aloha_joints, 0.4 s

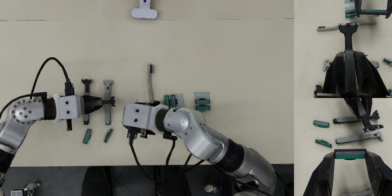R joints -46 -40 36 -29 26 58 37, 259 16 91, 17 74 -65, 98 -15 8, 38. L joints -38 61 -38 7 -33 -7 -55, 294 91 85, 17 -86 -48, -98 -7 -20, 13. Camera 159 -31 852, 19 0 -98, -2 -100 0
[-0.657, 1.069, -0.657, 0.118, -0.570, -0.121, -0.953, 0.15, -0.804, -0.691, 0.628, -0.502, 0.451, 1.019, 0.648, 0.46]

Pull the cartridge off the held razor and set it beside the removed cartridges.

[-0.793, 1.064, -0.628, 0.102, -0.319, -0.432, -0.977, 0.00, -0.287, -0.564, 0.626, -0.676, 0.377, 0.980, 0.222, 0.00]
